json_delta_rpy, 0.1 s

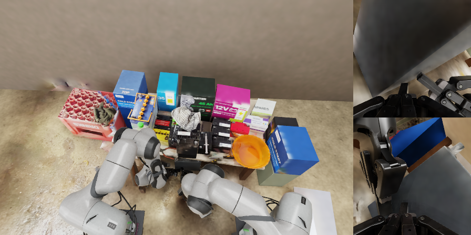R 405 37 80, 87 47 -14, 40 -51 76, 0. L 404 60 51, 41 -72 -56, -44 -69 57, 0. Camera -87 36 1490, 55 4 -83, 6 -100 -1

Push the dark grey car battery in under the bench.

{"left": {"position": {"x": -3.8, "y": 0.1, "z": -1.1}, "rotation": {"roll": 0.1, "pitch": 0.2, "yaw": -0.3}}}
